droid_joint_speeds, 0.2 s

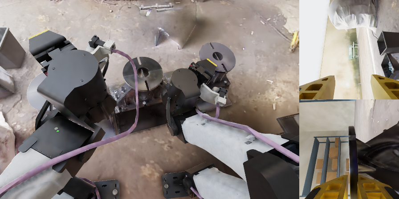R joints 15 80 22 58 67 90, 323 -237 215, 62 -79 0, 0 0 -100, 8. L joints -30 56 38 17 -68 90, 302 170 328, 79 61 -1, -1 1 -100, 42. Camera 58 -3 572, 42 -9 -90, -10 -99 5

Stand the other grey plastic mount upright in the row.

[-0.01, 0.00, -0.01, 0.00, 0.01, -0.01, 1.00, 0.00, 0.00, 0.00, 0.00, 0.00, 0.00, 0.56]
